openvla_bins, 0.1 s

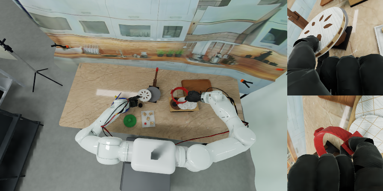R 381 19 1247, 7 18 98, 91 39 -14, 6, tips -19 -123 184, -5 -142 191, -24 -119 108, -11 -113 98, 0 -120 88. L -36 8 1297, 84 -51 19, 3 39 92, 8, tips -31 143 197, -26 152 189, -32 128 106, -16 126 95, -5 130 83. Camera 1332, 1 -40 -92

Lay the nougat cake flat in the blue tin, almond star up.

128 128 128 128 128 128 0 128 128 128 128 128 128 128 128 128 128 128 128 128 128 128 118 133 127 123 120 125 0 128 128 128 128 128 128 128 128 128 128 128 128 128 128 128
